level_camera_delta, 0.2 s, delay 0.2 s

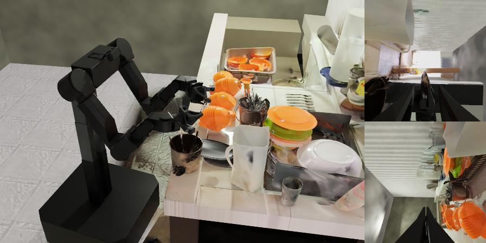R 80 890 1356, 91 0 41, 0 100 0, 1. L 107 898 1494, 43 -1 -90, 1 -100 2, 34. Camera 1189, 0 56 83, 100 0 0

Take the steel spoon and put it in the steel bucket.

R500500500500500500499 L509503496502499499493
